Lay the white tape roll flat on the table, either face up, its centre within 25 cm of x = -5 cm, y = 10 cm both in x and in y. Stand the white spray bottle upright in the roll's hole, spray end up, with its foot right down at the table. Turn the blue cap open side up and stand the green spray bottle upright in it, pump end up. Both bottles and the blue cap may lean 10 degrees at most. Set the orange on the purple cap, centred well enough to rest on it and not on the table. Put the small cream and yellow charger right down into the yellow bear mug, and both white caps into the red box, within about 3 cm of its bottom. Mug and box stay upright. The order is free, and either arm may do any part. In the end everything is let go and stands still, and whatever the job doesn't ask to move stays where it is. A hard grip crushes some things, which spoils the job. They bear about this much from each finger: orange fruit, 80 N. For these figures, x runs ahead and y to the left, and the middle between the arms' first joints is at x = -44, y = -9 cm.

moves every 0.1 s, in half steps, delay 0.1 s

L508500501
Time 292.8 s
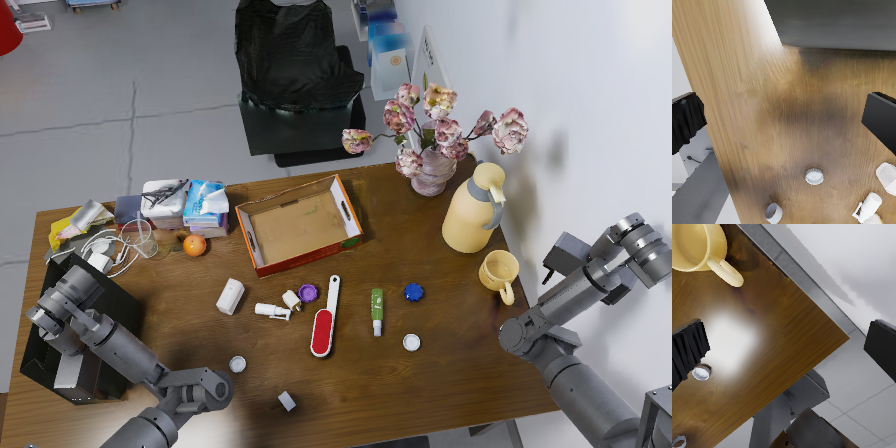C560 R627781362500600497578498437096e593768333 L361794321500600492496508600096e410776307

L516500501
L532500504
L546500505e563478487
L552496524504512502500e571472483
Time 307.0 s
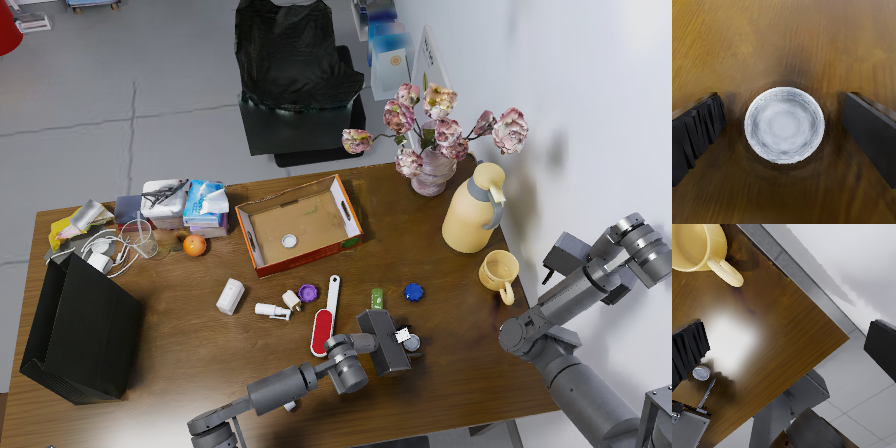C560 R627781362500600497578498437096e593768333 L545841352569569522531499405059e427777289

L498502502500502502488
L500500500498500502493
L500500500500500500493
L500502500500500500493
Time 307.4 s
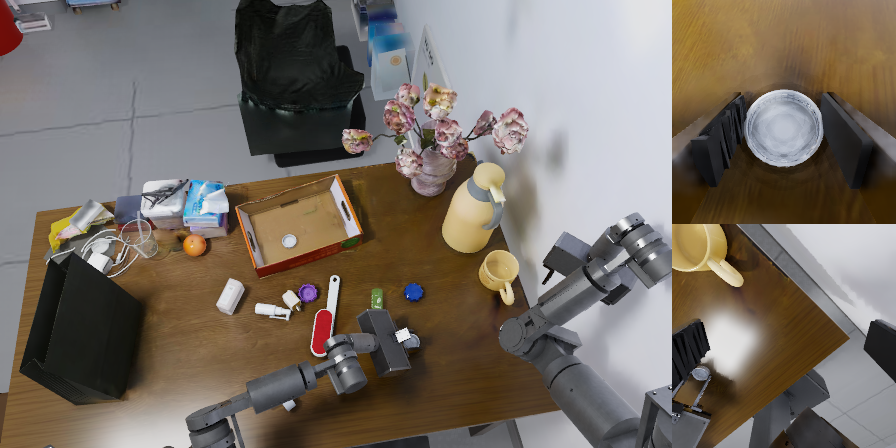C560 R627781362500600497578498437096e593768333 L545841352569569522531500405044e426776291

hold
hold
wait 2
L500492500
L500484500
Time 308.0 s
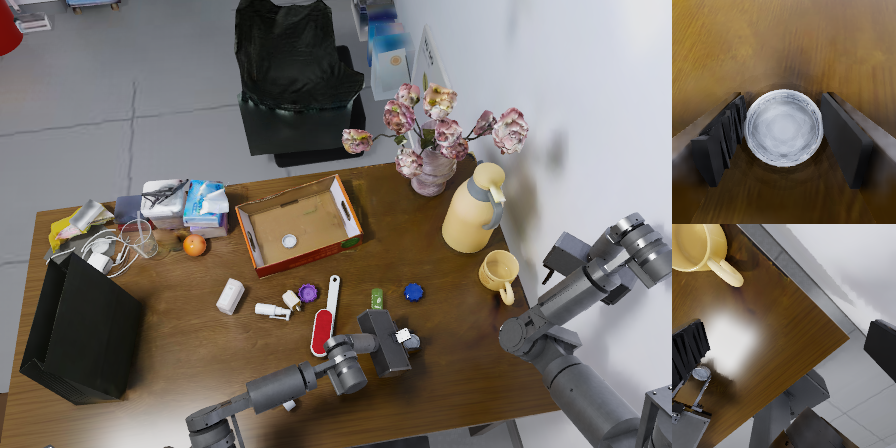C560 R627781362500600497578498437096e593768333 L545840352569569522531500405044e425776291

L491468507500498500490
L483454513500496500490
L462452531500490500490e456508529
L444454550500484500490e447508534
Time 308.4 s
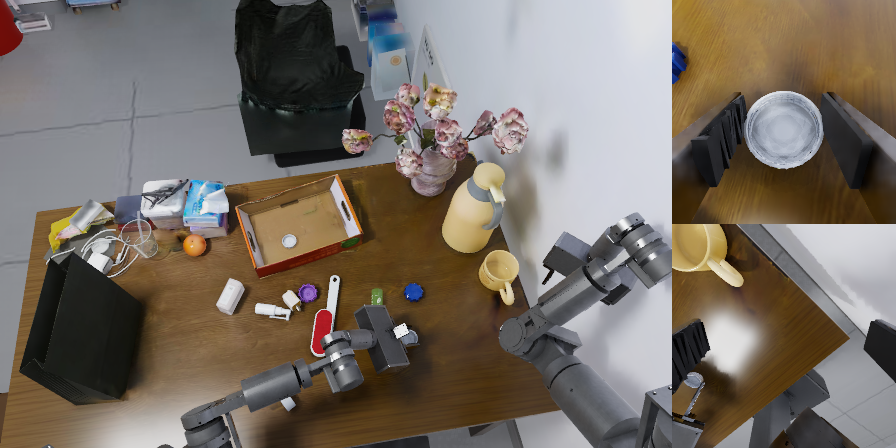C560 R627781362500600497578498437096e593768333 L542833354568570524534499406044e421778293

L425462566500480502490
L414466574498478500490
L410468577498478500490
L408470579498476502490
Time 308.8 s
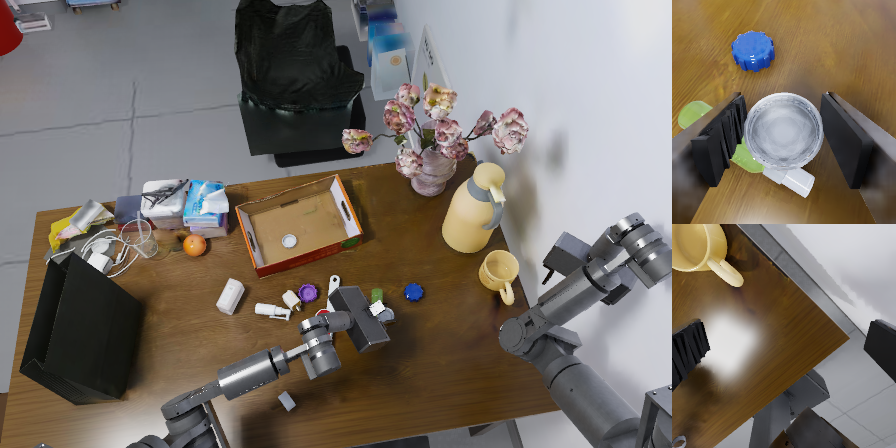C560 R627781362500600497578498437096e593768333 L525824369563570534548499412044e410780299

L408472579500476502490
L408474577500476502490
L408478577498476502490
L410480577498476500490
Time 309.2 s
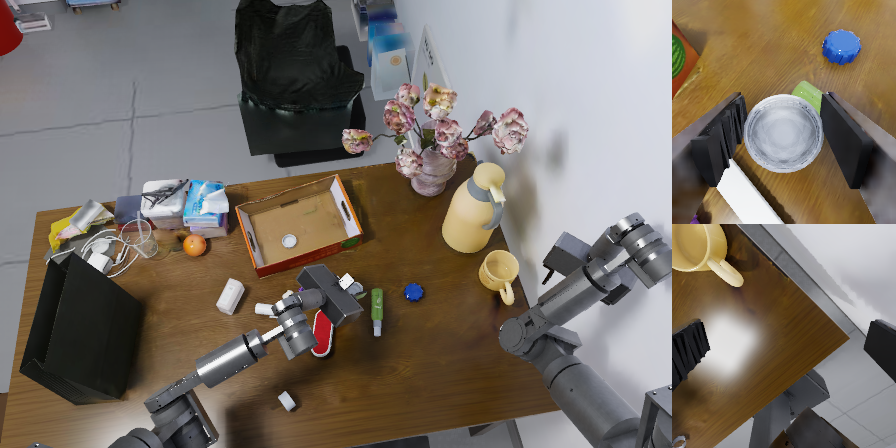C560 R627781362500600497578498437096e593768333 L504819386554571544563499423044e401780303

L408482579498476500490
L406486579498476502490
L406488579500476502490e485494513
L408490577500476502490e489494511
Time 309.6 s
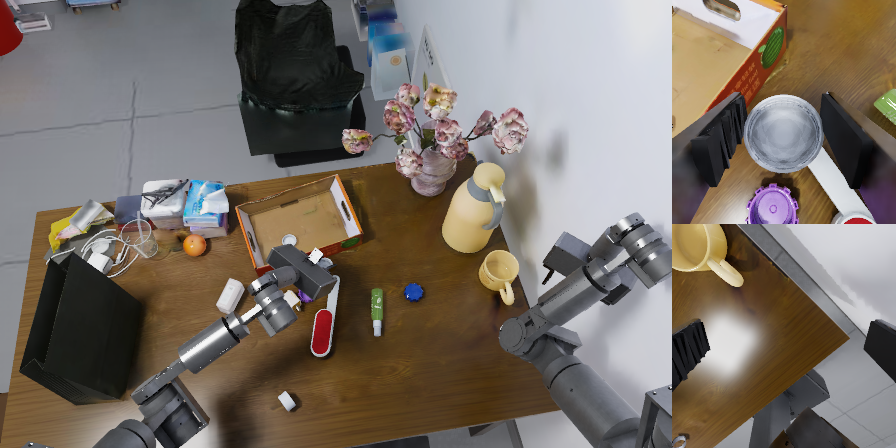C560 R627781362500600497578498437096e593768333 L484815403545572553577499436044e394778308

L406494579498474502490
L408496579498476500490
L408498577498476500490
L406502577498476502490
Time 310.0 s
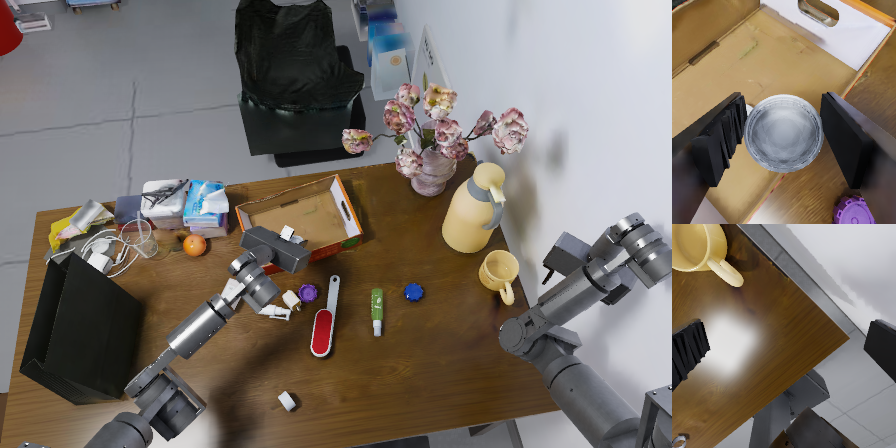C560 R627781362500600497578498437096e593768333 L460815423532573560589499454044e390775312

L416502570498478502490
L425502562500480500490
L448502544500486500490
L470502526498492502490e509490509
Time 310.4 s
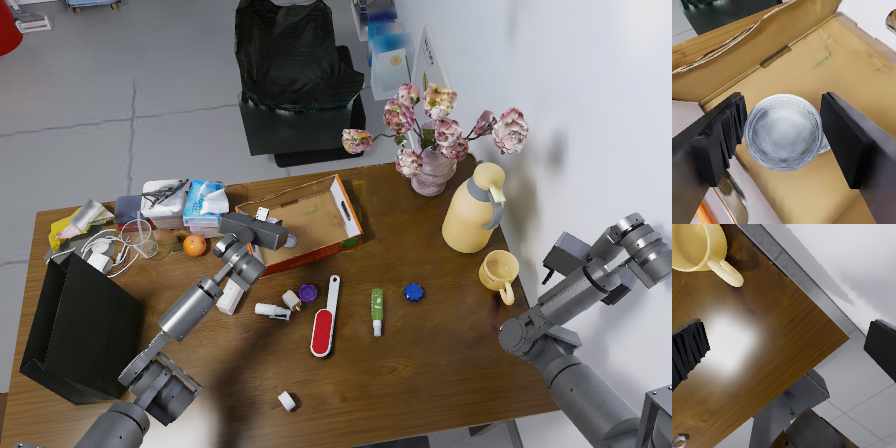C560 R627781362500600497578498437096e593768333 L446815435523574563594500466044e389771317

L487500513e510496503
hold
hold
hold
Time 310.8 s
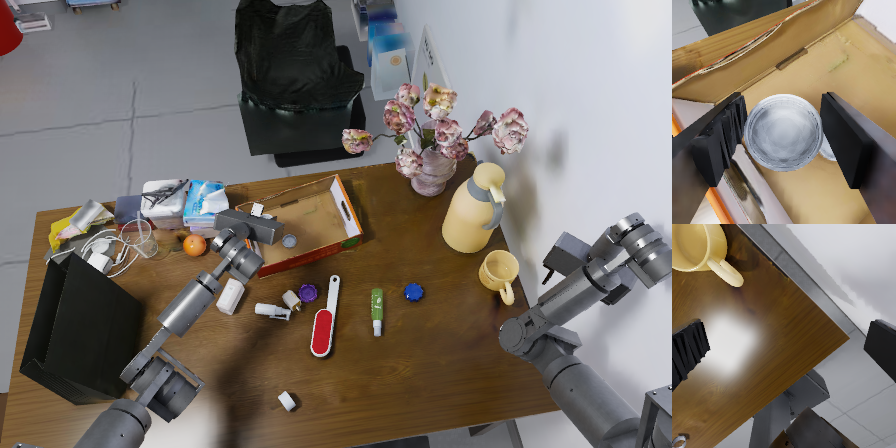C560 R627781362500600497578498437096e593768333 L443816437521574564595500469044e390770318

L502512502
L502522504
L503542508
L505560512
L505562512
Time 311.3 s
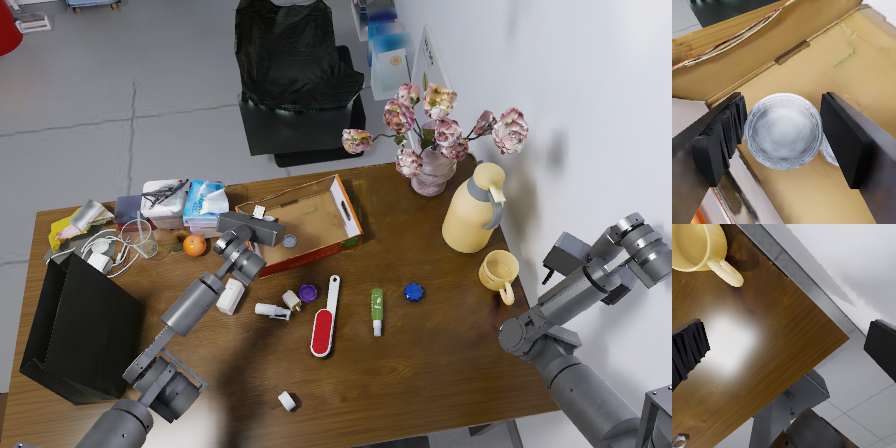C560 R627781362500600497578498437096e593768333 L443825440521574564595500469044e393769318

L505562512
L505546508
L504530506
L502518506
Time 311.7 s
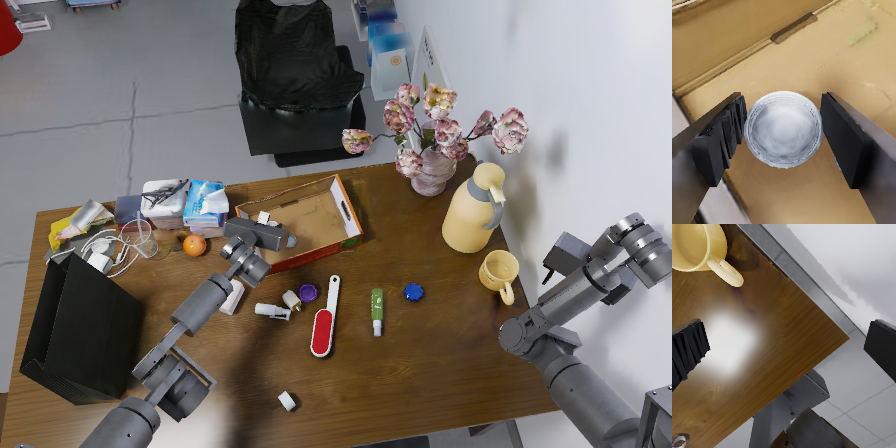C560 R627781362500600497578498437096e593768333 L444835442521574564595500469044e398766319

L502508502
L502504500500500498517
L500502500500500498517
L500500500500500500506
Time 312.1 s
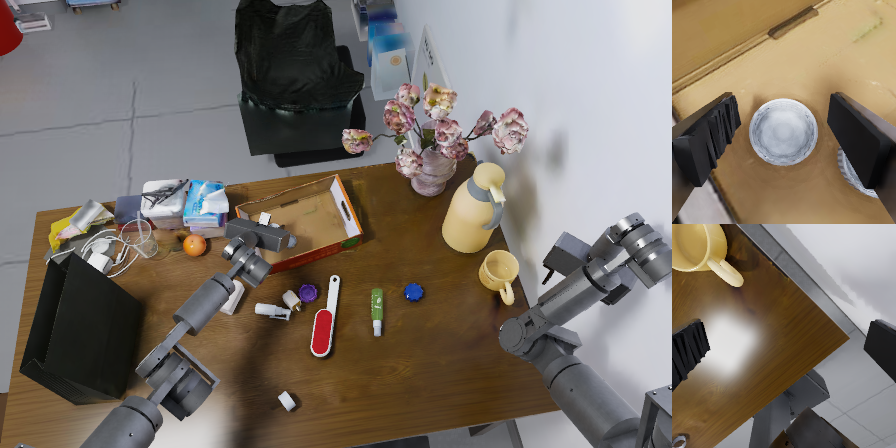C560 R627781362500600497578498437096e593768333 L445836442522574564595499469060e399765319

hold
hold
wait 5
R492500499 L500494500
R482500499 L500486500
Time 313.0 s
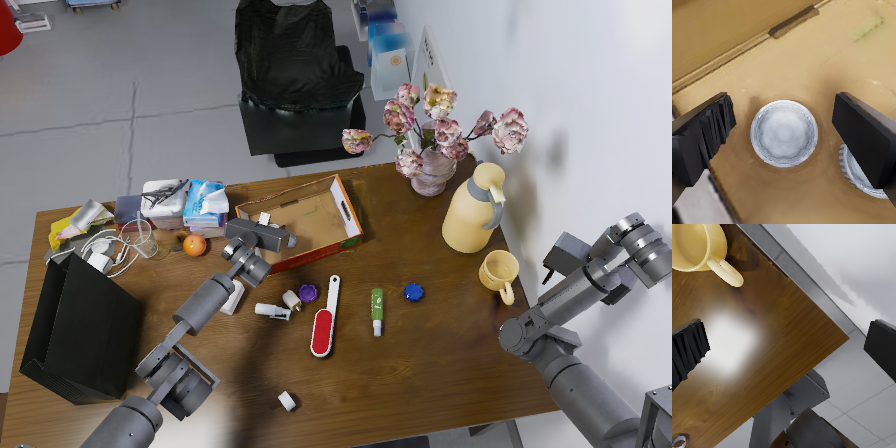C560 R626781362500600497578498437096e591768332 L445836442522574564595499469060e399765319

R462508503e433480483 L500472500
R443514508e410476471 L500460500
R419528516500502502500 L498450502
R408542523 L498440502
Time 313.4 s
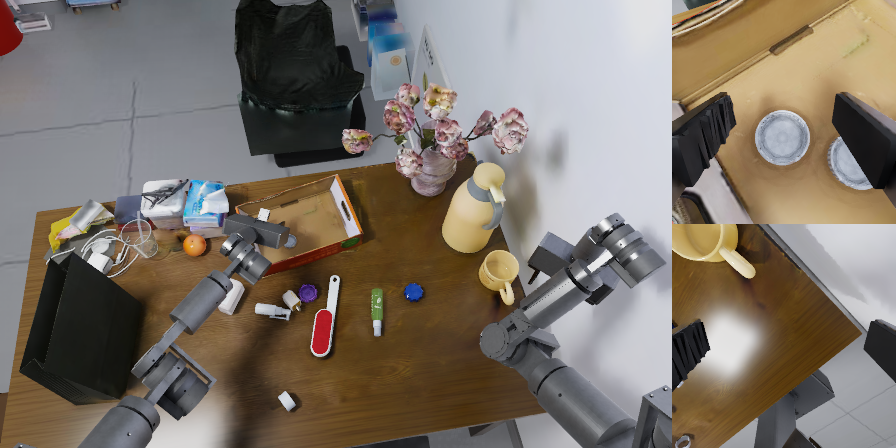C560 R617783364500600497577498436096e579765328 L445829442521574563595500468060e397766319

R404552527500502500494 L500446502
R399558530502504500494 L500454502
R397560532502502500494 L500468500
R399560532500502500495e473508458 L500480500
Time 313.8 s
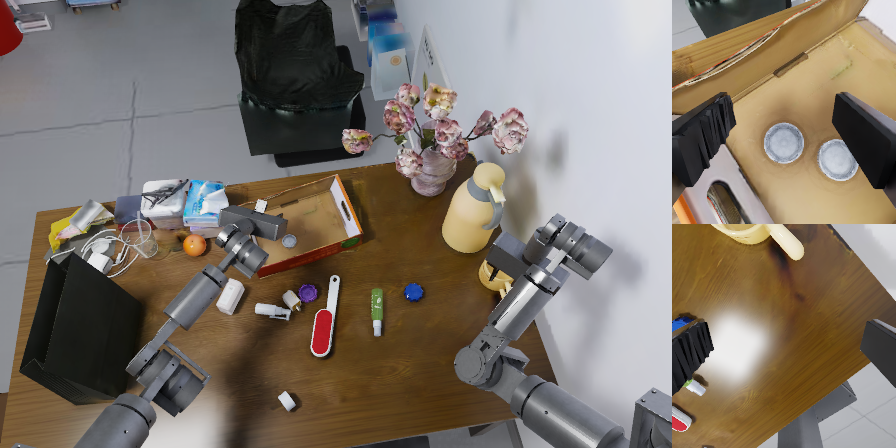C560 R596795371501600498575499434090e566765316 L445818442521574564595500468060e394766321

R399558532500502502494e486512469 L500490500
R403558533500504500495
R401558533
R399558532500502500500
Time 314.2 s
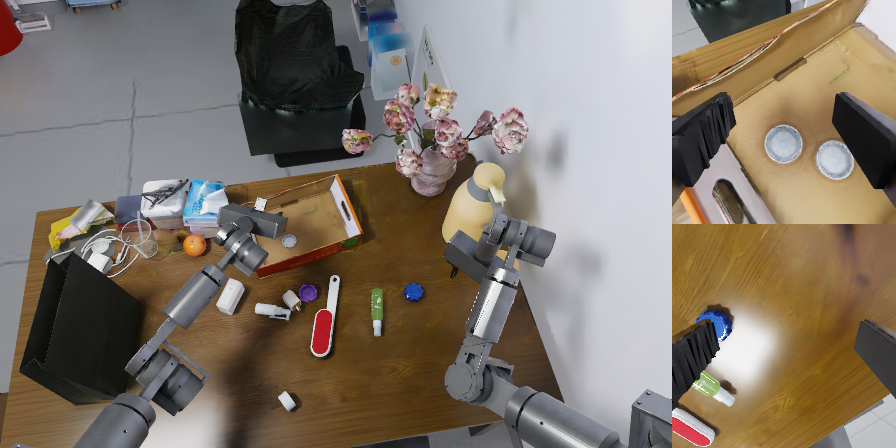C560 R574808379500600499573499432084e560766309 L445816442521574564595500468060e393765321

R403558533e504506500
R405558531500504502500e513508511
R432560525
R444560520500502500500
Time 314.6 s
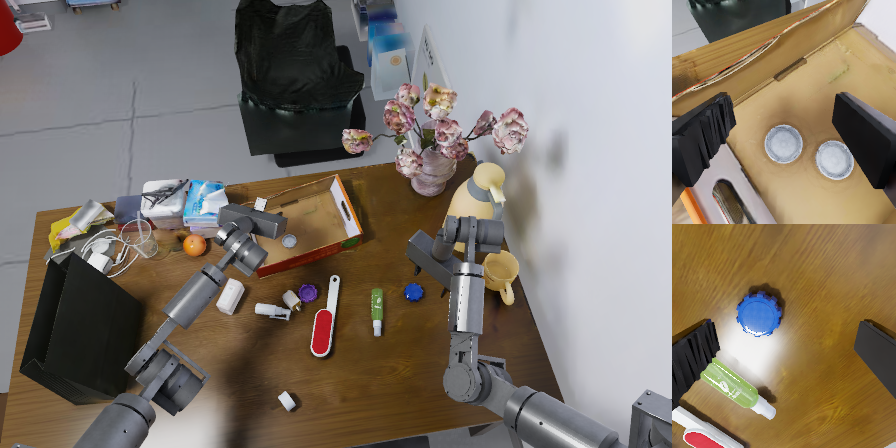C560 R552823387500600500571500430084e560766309 L445816442522574564595499469060e393765321

R467558512
R486554503e524522504
R496538500e526524502
R504524500
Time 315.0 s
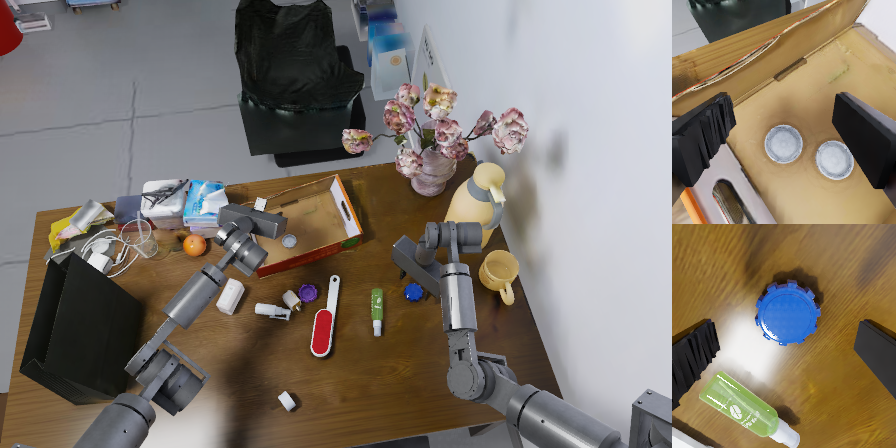C560 R547833388500600500571500430084e562767311 L445816442522574564595499469060e393765321

R502512500
hold
hold
hold
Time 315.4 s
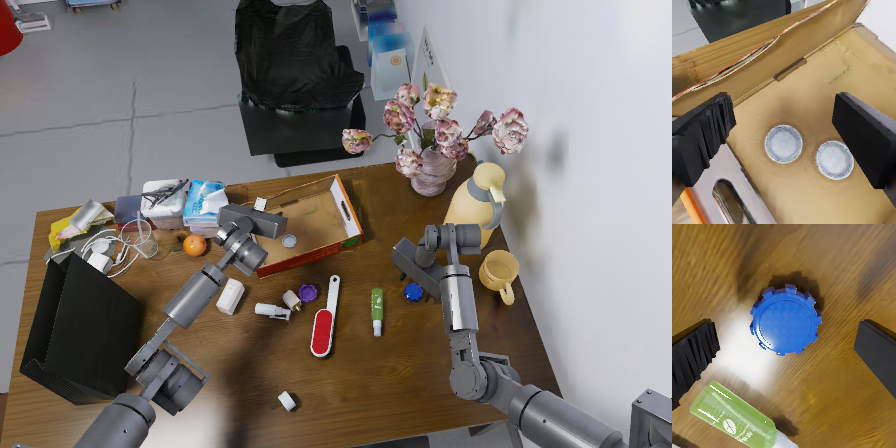C560 R547835389500600500571500430084e564768311 L445816442522574564595499469060e393765321

R496504498
R494510496
R494518496502500498500
R494524496
R496524496e518516501
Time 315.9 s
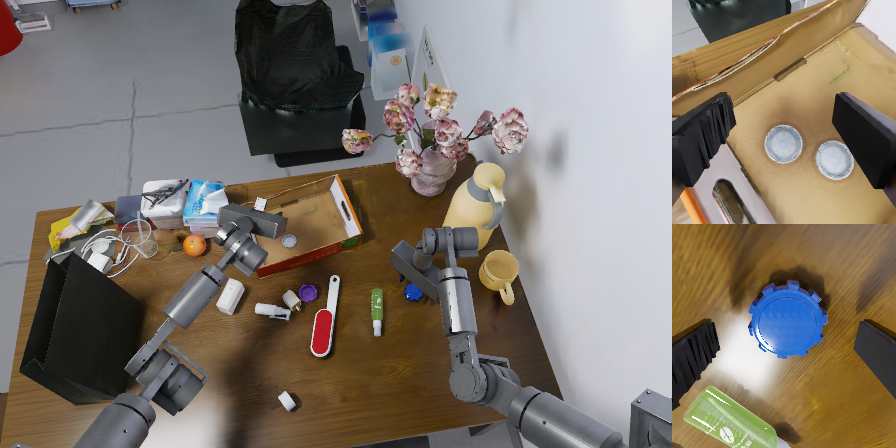C560 R546838388501600501571500430083e564769310 L445816442522574564595499469060e393765321

R500522500e522516506
R506516502
R502508500
R500504500500500500460
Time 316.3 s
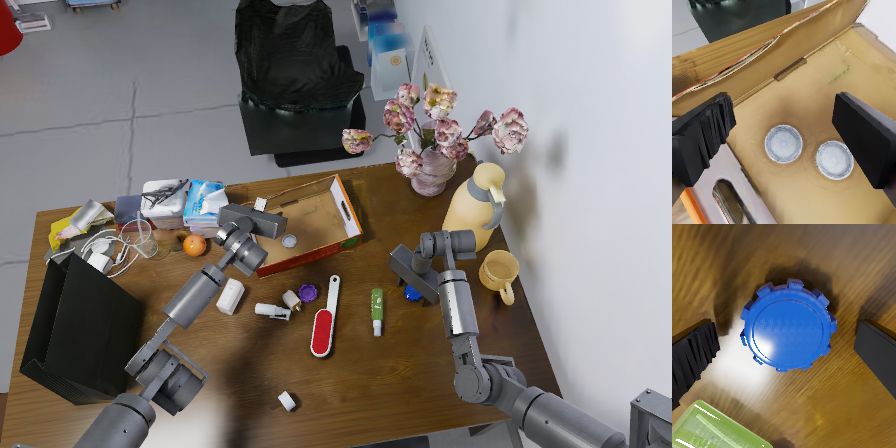C560 R546842388501600501571500430083e566771310 L445816442522574564595499469060e393765321

R500500500500500500460
R500500500500500500484
R500500500500500500491
R500500500500500500491
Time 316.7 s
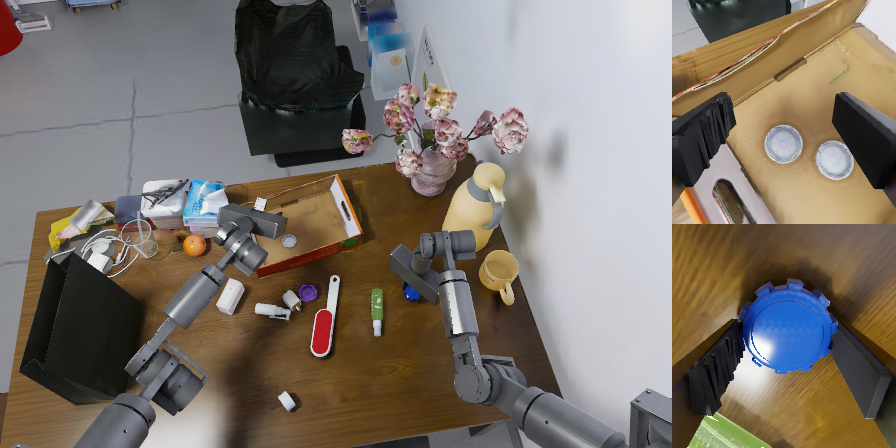C560 R546842388501600501571500430052e566771310 L445816442522574564595499469060e393766321

R500500500500500500491
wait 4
R500492500 L505500492500502496500
R500484500 L509498485498504494500
R494470498500500506490 L517498467497510486500
R488458497497500510490 L528494452498514478500
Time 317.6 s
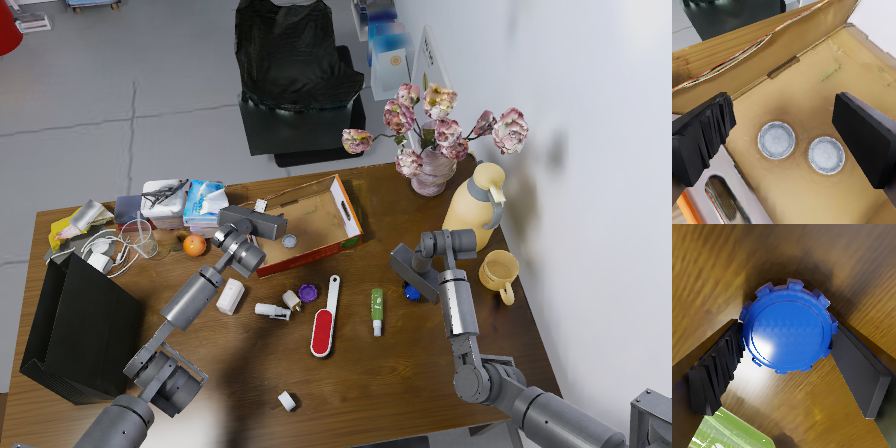C560 R546839387500600500571500429052e566771310 L446815439527573562594495466060e391768319

R474454494496500524490 L535492436496518472505
R463452489497500538490e510512495 L542490423495522465505
R453462484496500548490e515520489 L542492419495522463506
R447466484496500554490 L546490417495522463505
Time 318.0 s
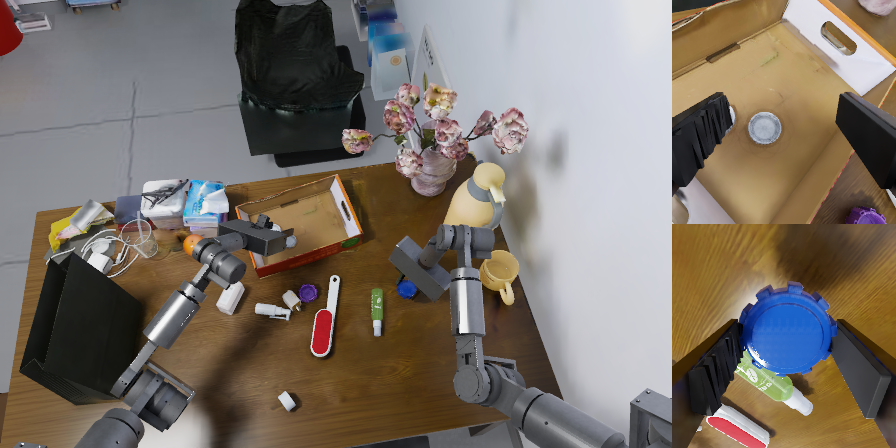C560 R539829385477597498569515429052e566771309 L455813425552566554584472453066e383777311

R443464482496502558490 L547490415495522462507e486542451
R443464480496502558490 L545490415493522461506e496538452
R443464480496500558490 L547488415493522461506
R443466482496500556490e513516487 L546488417495522463500
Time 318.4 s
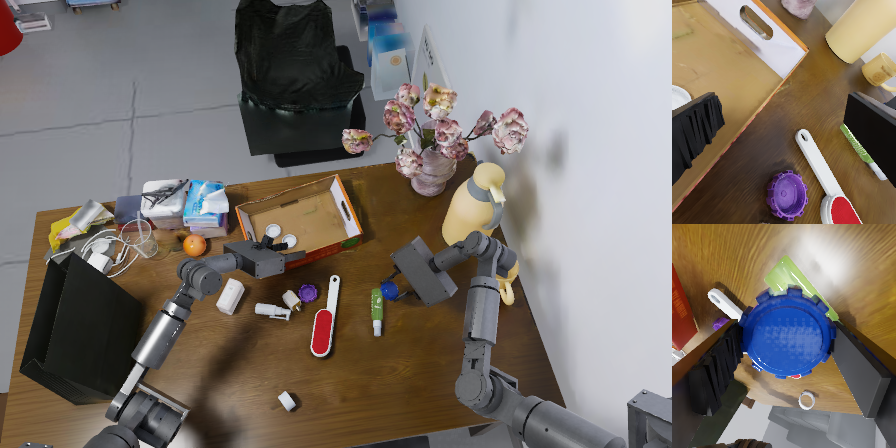C560 R526821381437578495556541428052e567774306 L466810406578548540562447442076e379786301

R443466480496500556490e513518487 L544490417495524463500
R447466480496500556490 L544488417495524462500
R445464482494500558490 L544488421495520463500e533520466
R445464482494500558490 L544488421495520463500e542516471
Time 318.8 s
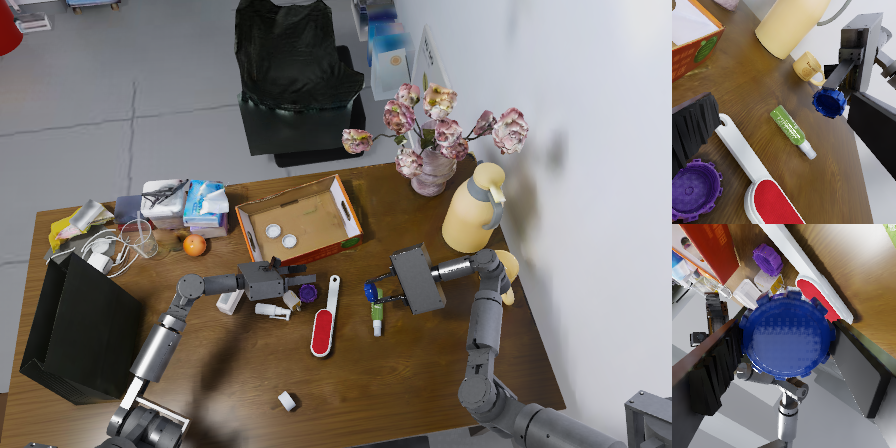C560 R513812377410542493533559426052e569776304 L476807387594524522533431436078e380791294

R453468482496502550490 L539488433494518469500
R457470483496502546490 L530492446496514476500
R471480490498500532490 L521494465499510484500
R482488495499500518490 L514498479499506490500
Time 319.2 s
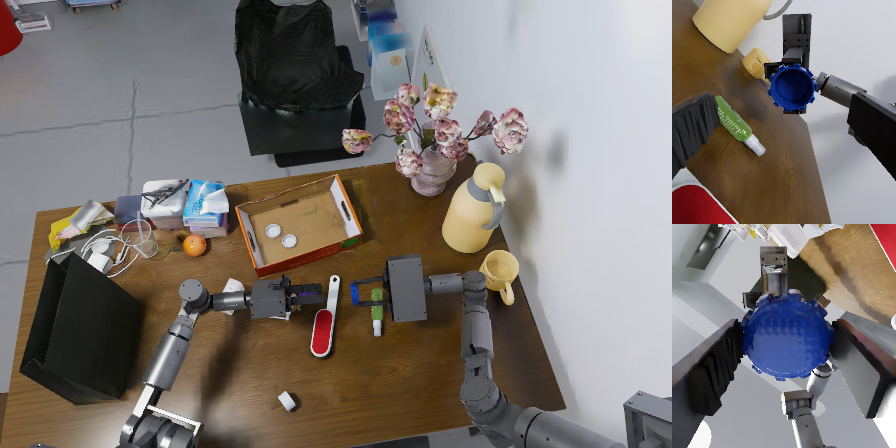C560 R503805374400506493510564424052e569777303 L483805374599503509509424435078e386793290

R492494497499500508490 L507498490498502494500
Re508508499
Re508508497
hold
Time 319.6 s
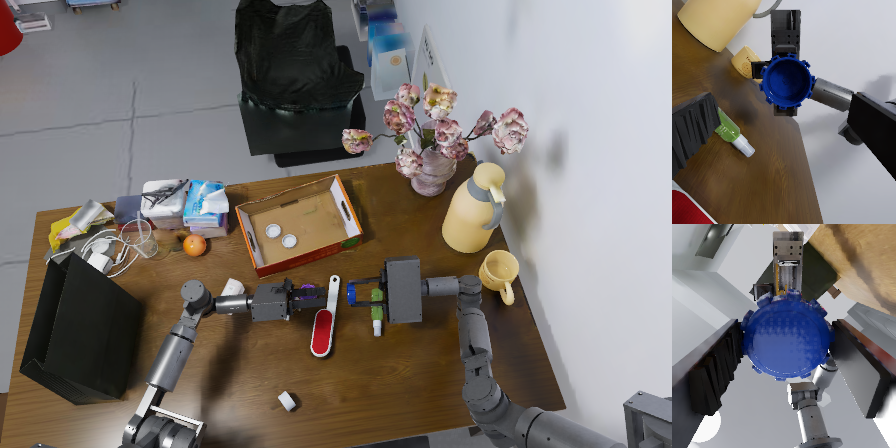C560 R502804373400500493506564424052e571778303 L485804372600500508505423436078e388793289

hold
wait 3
L510500501500500502500
L520500502500498504500
L542498501499494508500
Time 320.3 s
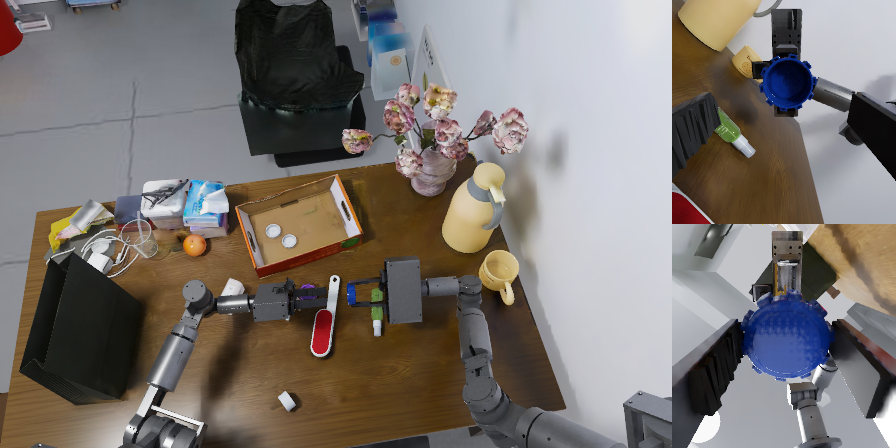C560 R502804373400500493506564424052e571778303 L486804372600501508506423436078e389793289

L558496500499492510500
L558496498499494508500
L556498498499494508500
L542500499
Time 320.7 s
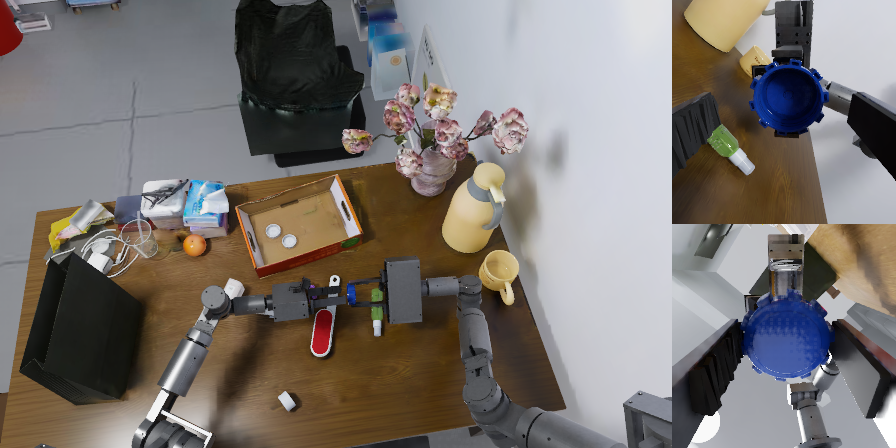C560 R502804373400500493506564424052e571778303 L498804373599508514515424437078e394793287

L528500500e528494500
L518500503e522494502
L510498503
L504500500500500502463
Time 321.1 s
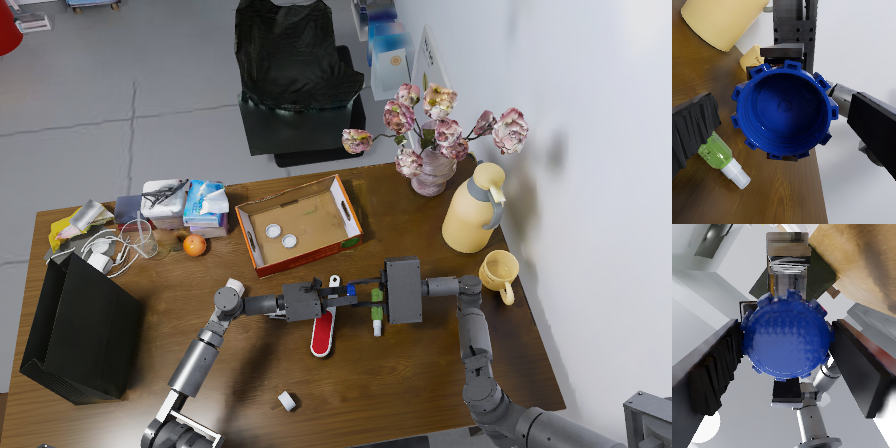C560 R502804373400500493506564424052e571778303 L503804373599509515516424437078e399792287

L502500500500500502463
L500500500500500500488
L500500500500500500490
L500500500500500500490
